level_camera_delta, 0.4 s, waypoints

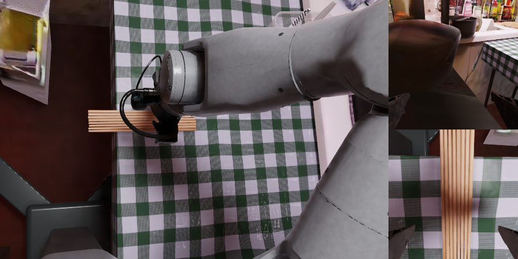R 176 773 161, 0 100 -1, -5 1 100, 81. L -389 679 68, 31 30 90, 95 -3 -32, 83. Camera 857, 31 94 16, 95 -31 0

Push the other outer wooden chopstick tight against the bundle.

done
